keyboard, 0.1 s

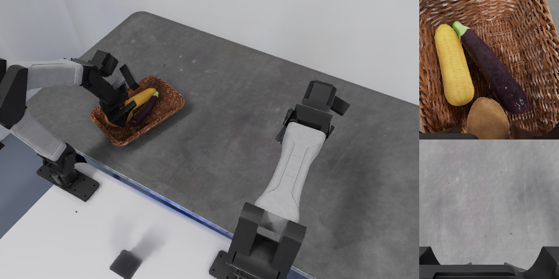R 216 692 471, 23 83 51, 79 14 -59, 47. L -309 853 714, 37 91 21, 47 1 -88, 74. Camera 895, 0 81 59, 100 0 0

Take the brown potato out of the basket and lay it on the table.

R> x1 L> x1
